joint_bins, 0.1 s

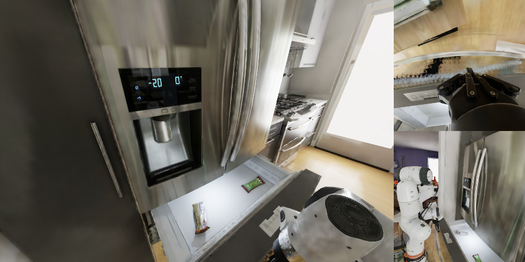R joints 22 -6 24 -166 -25 166 89, 265 262 -49, 20 -2 -98, 32 95 4, 0. Camera 265 549 514, 67 -61 -41, -68 -73 -3

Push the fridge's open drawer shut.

128 128 128 128 129 128 128 1
